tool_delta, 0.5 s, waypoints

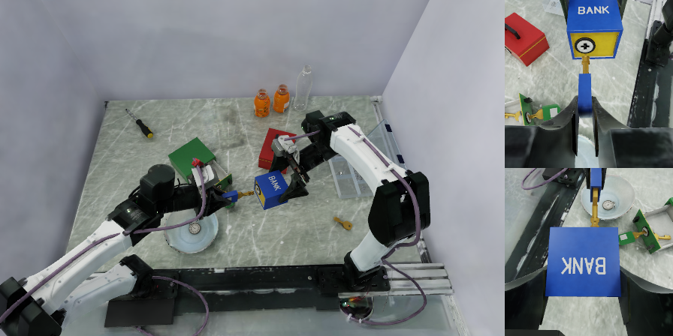R 67 734 388, -83 42 -37, -37 8 92, 74. L -66 731 350, 90 29 33, 37 -9 -93, 14. Camera 952, 0 85 52, 100 0 0

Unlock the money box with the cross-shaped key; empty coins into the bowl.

R500500500500500500459 L506498511501501500486
